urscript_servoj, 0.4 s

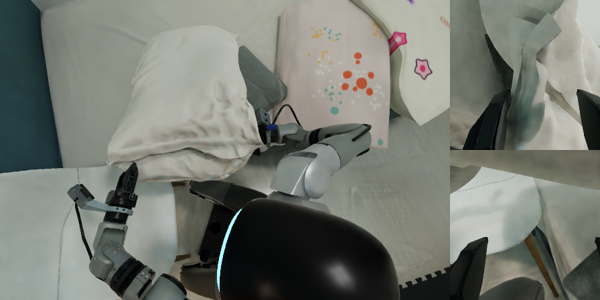R joints 44 -51 7 2 68 -49 43, 144 -258 643, 94 33 -12, 29 -92 -25, 78. L joints -72 14 -18 56 -57 46 -47, 367 -82 723, 18 -98 -13, -57 -21 80, 48. Camera 105 -31 1261, 8 -29 -95, -96 -27 0
servoj([0.7697, -0.8934, 0.1287, 0.0361, 1.1931, -0.8628, 0.7436]) # right
rq_move(1) # right
servoj([-1.2485, 0.2384, -0.3150, 0.9791, -1.0008, 0.8111, -0.8206]) # left
rq_move(98) # left

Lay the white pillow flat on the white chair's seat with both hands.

servoj([0.7594, -0.8923, 0.1157, 0.0375, 1.1942, -0.8589, 0.7516]) # right
servoj([-1.2475, 0.2386, -0.3141, 0.9771, -1.0026, 0.8127, -0.8175]) # left
rq_move(206) # left
